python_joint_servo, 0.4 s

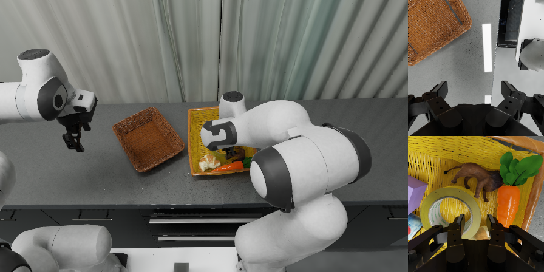R joints 7 -9 7 -150 2 142 43, 418 -196 72, 1 1 -100, -97 -25 -1, 37. L joints 1 -42 -1 -141 0 99 45, 330 304 304, -1 1 -100, -100 -1 1, 85. Camera -218 -88 982, 62 -1 -78, -4 -100 -1
right.servo_j([0.122, -0.149, 0.123, -2.615, 0.036, 2.480, 0.750])
right.gripper.move(0.037)
left.servo_j([0.017, -0.727, -0.011, -2.456, 0.005, 1.724, 0.789])
left.gripper.move(0.085)

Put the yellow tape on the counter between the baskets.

right.servo_j([0.120, -0.061, 0.126, -2.619, 0.018, 2.558, 0.769])
